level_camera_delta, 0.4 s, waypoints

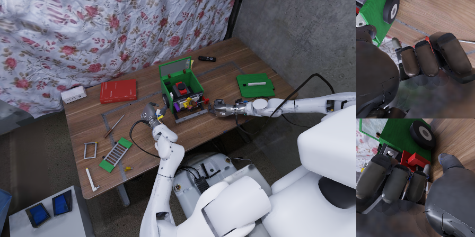R 219 910 656, -39 18 90, 92 1 40, 22, tips -61 -145 231, -61 -177 229, -25 -142 141, -5 -144 132, 11 -151 128. L -92 779 536, 40 69 60, -91 25 33, 31, tips -71 144 216, -72 187 220, -35 149 126, -22 154 116, -3 163 109. Camera 963, 0 86 51, 100 0 0

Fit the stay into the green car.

R500500500500500500503t500500500i500501500l500500500 L387555414492465506499
